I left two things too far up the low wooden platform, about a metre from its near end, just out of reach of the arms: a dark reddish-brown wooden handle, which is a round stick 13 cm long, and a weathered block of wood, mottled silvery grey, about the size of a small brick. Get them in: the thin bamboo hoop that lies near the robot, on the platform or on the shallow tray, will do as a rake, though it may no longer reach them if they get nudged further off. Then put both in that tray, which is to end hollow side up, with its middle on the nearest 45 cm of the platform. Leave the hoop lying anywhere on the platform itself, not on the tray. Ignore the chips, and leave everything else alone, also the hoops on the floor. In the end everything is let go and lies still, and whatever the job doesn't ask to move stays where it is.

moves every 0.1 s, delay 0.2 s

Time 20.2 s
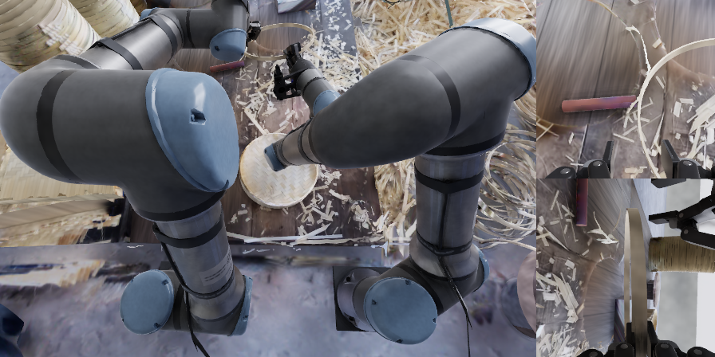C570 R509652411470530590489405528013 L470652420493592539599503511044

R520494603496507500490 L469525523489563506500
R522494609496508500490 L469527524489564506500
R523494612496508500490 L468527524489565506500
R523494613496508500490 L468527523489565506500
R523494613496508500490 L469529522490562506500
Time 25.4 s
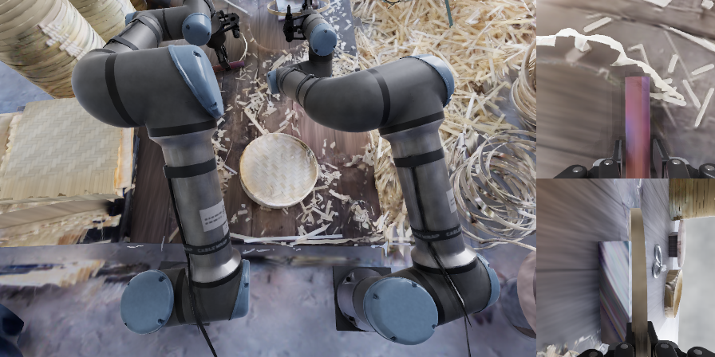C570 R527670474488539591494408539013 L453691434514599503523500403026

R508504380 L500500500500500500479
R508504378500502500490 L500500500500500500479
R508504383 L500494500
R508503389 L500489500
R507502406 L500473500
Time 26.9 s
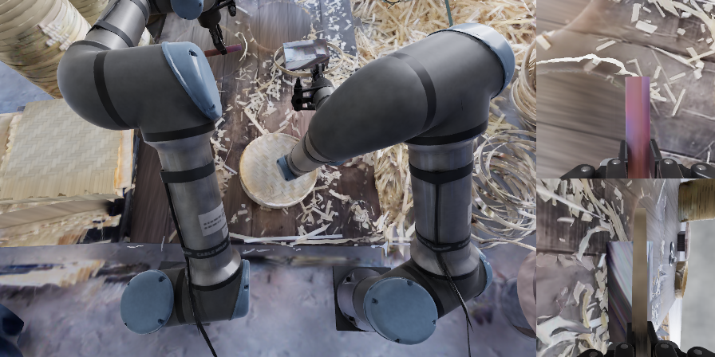C570 R533672408491539591495408539013 L453672434514599502523499403021

L500497500
hold
hold
L500502500
L500503500
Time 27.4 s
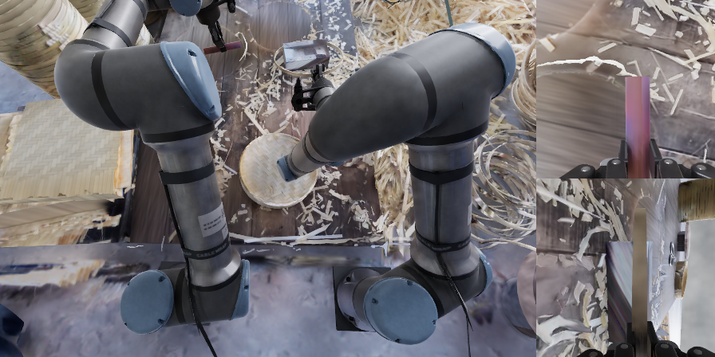C570 R533672407491539592495408539013 L453669434514599503523500403021

L500503500
L500503500
L500502500
L500502500
L500502500
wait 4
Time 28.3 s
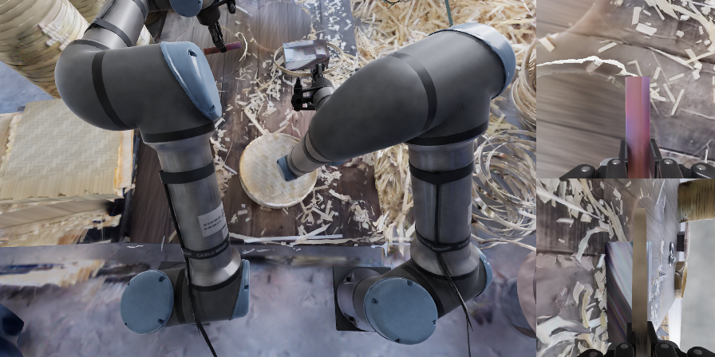C570 R533671408491539592495408539013 L453670434514599503523500403021

hold
R500504500498500500514
R500508499496500500505
R500517499490500500505 L503500493
R500524498486500500505 L505500486
R500531498482500499500 L513500466
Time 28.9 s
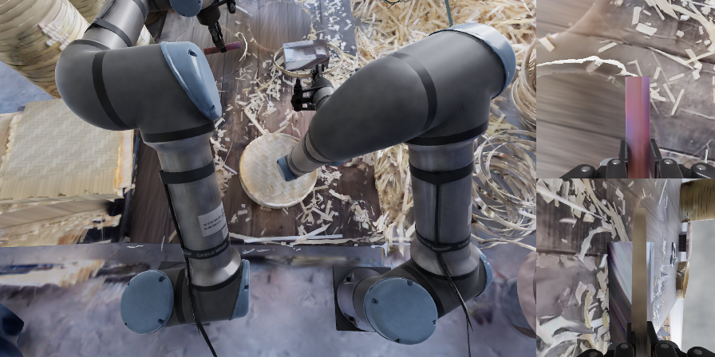C570 R533673407491541591495409540014 L453670435514599503523500403021

R500536497479501499495 L520499449501501500490
R501534494480501499500 L528499427501502500490
R501530490482501499500 L534500410
R502519482487500499500 L538500399500503500490
R502508476491500499500 L540500393500503500490
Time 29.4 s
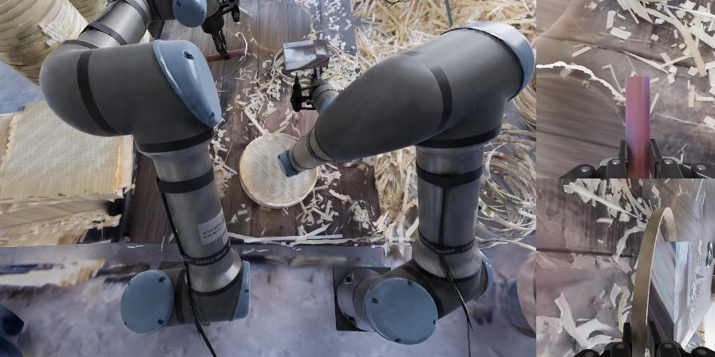C570 R533682407492557582494418556018 L458670424514599503522500403021

R503491475495500500500 L541501391500503500490
R502476477 L541501390500503500490
R503462489497499501500 L542501389500503500490
R505451500495499501500 L542501387500503500490
R515454525487497504482 L542501387500503500490
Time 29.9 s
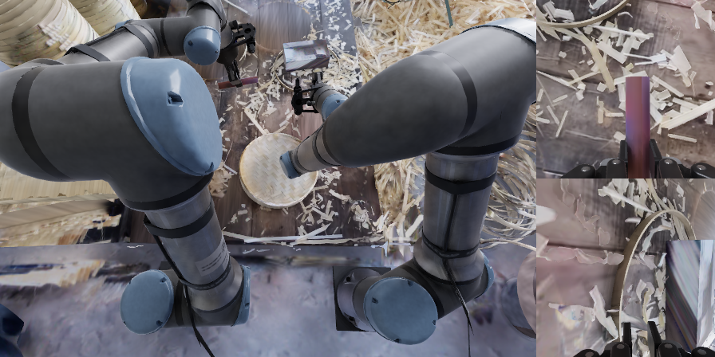C570 R534683401492564576494423564018 L470670393514599502519500402021

R526459546479495506482 L542502388500503500490
R536468565472493508482 L541502389501503500490
R544475577466491510490 L541502390501503500490
R549479585463491512490 L541502390501503500490
R553483590460490513500 L541502390500503500490
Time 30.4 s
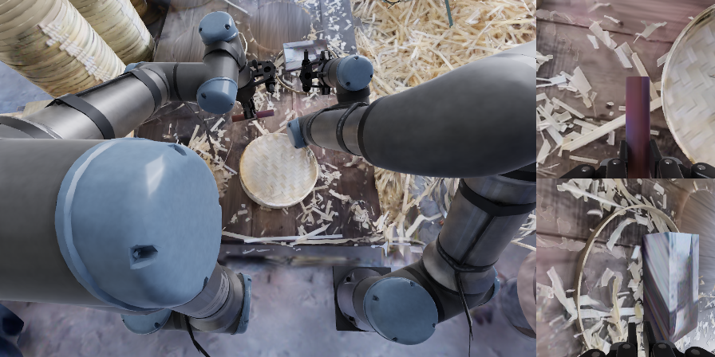C570 R538672410487575565493434575005 L484670360514599502516500401021

R551489584462491512500 L540503392
R548494577465491511500 L539504394500503500490
R538500558473493509500 L535506404
R528505540480495507500 L531508414
R517506523488497504500 L523509435
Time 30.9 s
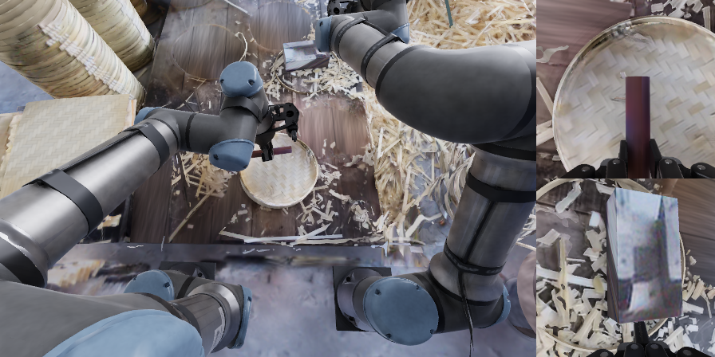C570 R550668434475591533491464593000 L496671331514599502514500401021

R510505512493499502500 L516508453
R505504506497500501500 L509506471
R502502503 L505504483
R501501501 L502502491
L501501495
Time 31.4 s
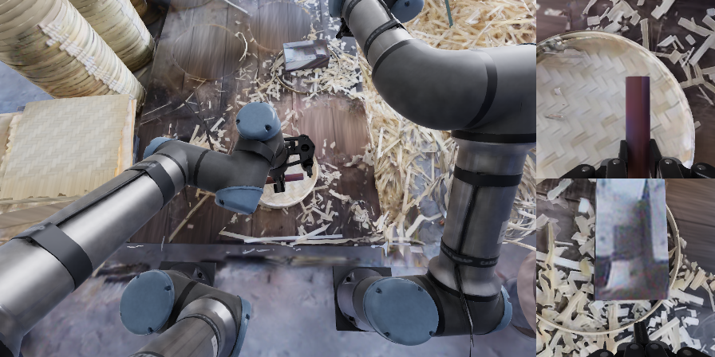C570 R557669444469594517488479597000 L504673310514599502512500401021

L500501497
hold
hold
hold
hold
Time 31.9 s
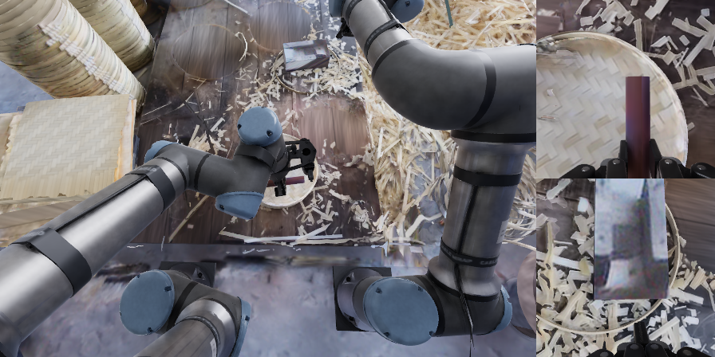C570 R557670444469594516489479597000 L505674308514599502512500401021

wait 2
L500505501
L500511501
L500524501
L500536500
L500540500
L500540499
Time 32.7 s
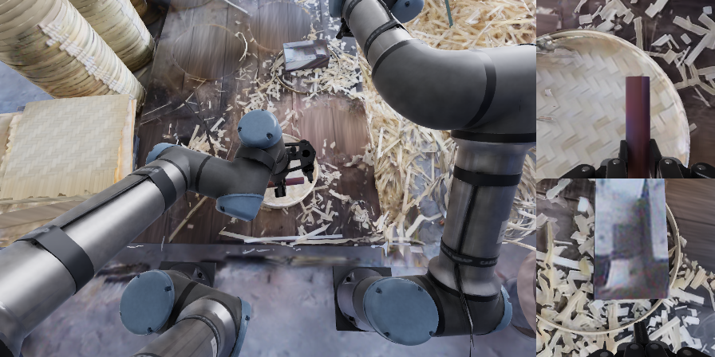C570 R557670444469594516489479597000 L505676308514599502512500401021

L500531499
L500523499
L500514500
L500508500
L500504500500500501514
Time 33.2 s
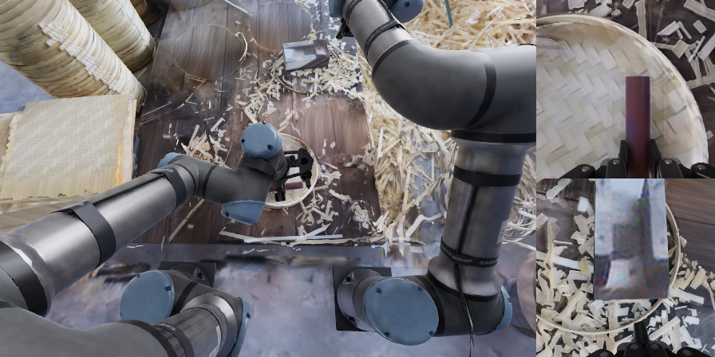C570 R557670444469594516489479597000 L505686307514599502512500401021

L500502500500500501511
L500501500500500501511
L500501500500500500511
L500500500500500500506
hold
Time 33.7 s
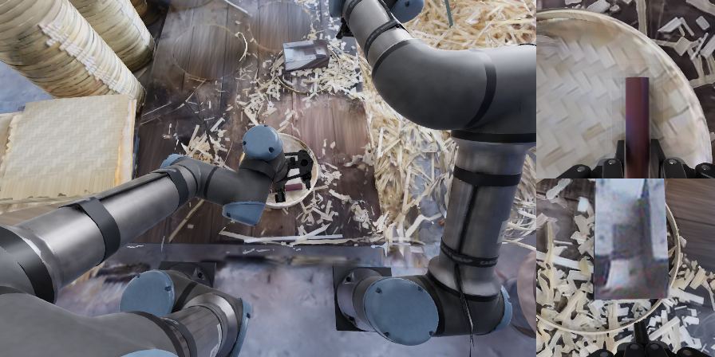C570 R557670444469594516489479597000 L504688307513599502512500401029

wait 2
L500494500
L500488500
L500472503
L500457505
L500451520501501499508
L500449534502501499508
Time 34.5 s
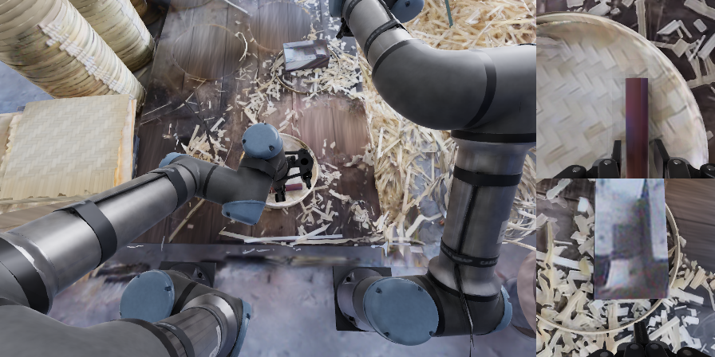C570 R557670444469594516489479597000 L504685307513599502512500401032

L500459559503501498508
L499470581504500498508
L499480597505500497500
L499488607505500497500
L499492612506501497500
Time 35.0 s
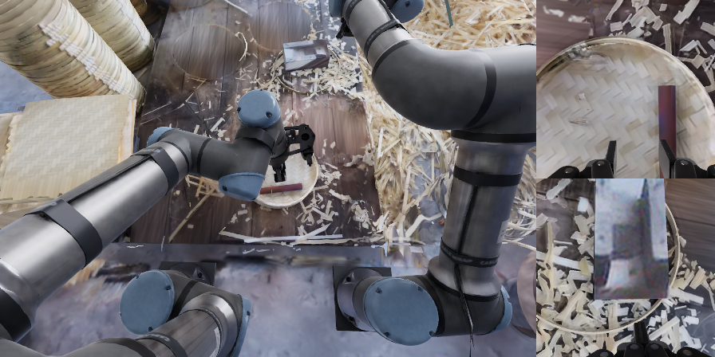C570 R557670444469594516489479597000 L505673317515599504512502401040

L499495615506501497500
L499496618506501497500
L498496620506501496500
L498496620506500496500
L498496619506500496500
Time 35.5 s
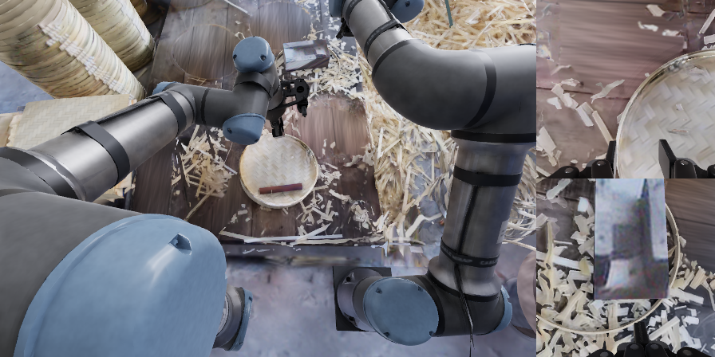C570 R557670444469594516489479597000 L504669350518598509511507401040

L498497617506500496500
L499497617506500497500
L499497618506501497500
L499497619506501497500
L499498618506501497500
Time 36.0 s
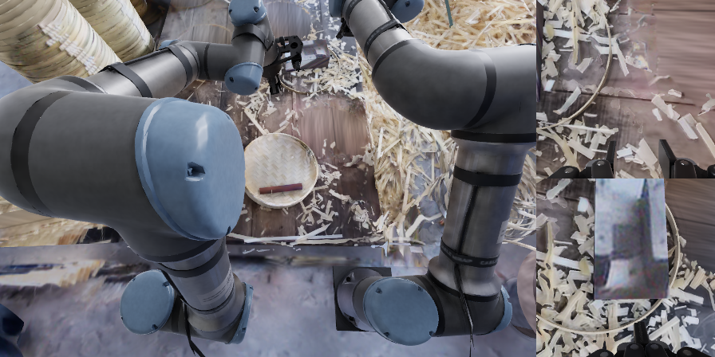C570 R557670444469594516489479597000 L503667390522596516512514402040

L498498616506501497500
L498502603506500497500
L499506591505500497500
L499510566504500498500
L499512545
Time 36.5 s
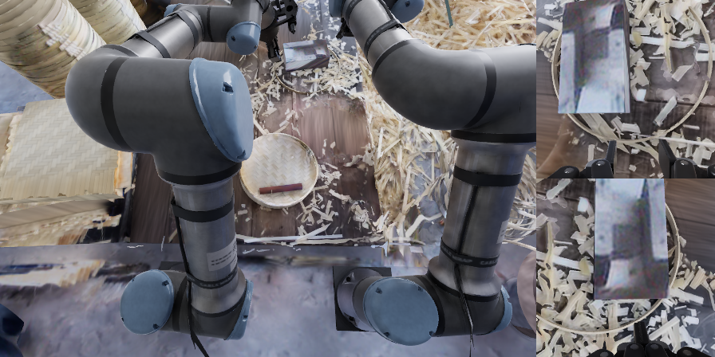C570 R557670444469594516489479597000 L502666425525594522511520403040

L499510526
L499507514
L500505507
L500503503
L500502501
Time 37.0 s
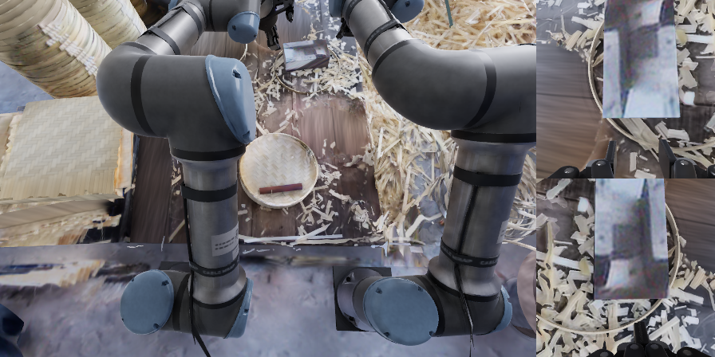C570 R557670444469594516489479597000 L502669438526593525512523403040

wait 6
R499506501 L501506500
R498511501 L502512501
R496525502 L503525502
R494539503501500500500 L505537502
R491544503 L507542502
